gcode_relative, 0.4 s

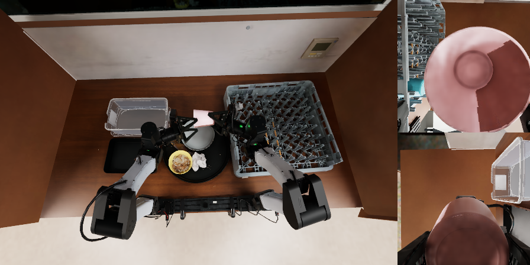R 340 -28 254, 42 91 -1, -2 -1 -100, 63. L 314 38 245, 34 -94 -3, 4 -1 100, 94. Camera 35 25 895, 36 0 -93, -4 -100 -1

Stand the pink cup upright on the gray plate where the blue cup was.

T1 G91 G1 X0.3 Y-0.2 Z0.0 A-0.1 B0.0 C-0.1 S22.7
T2 G91 G1 X12.9 Y-2.5 Z-1.2 A0.0 B0.0 C0.0 S95.4
